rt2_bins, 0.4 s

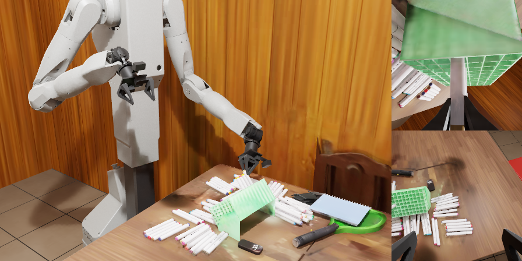R 439 -212 522, 78 1 -63, 0 -100 -2, 89. L 601 194 158, 47 -66 -59, 76 -4 65, 13. Base. Head 8 66. Camera 1684 -936 920, -74 58 -34, 62 79 0

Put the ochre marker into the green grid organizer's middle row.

0 128 128 128 128 128 128 2 134 128 122 130 128 126 255 128 128 128 128 128
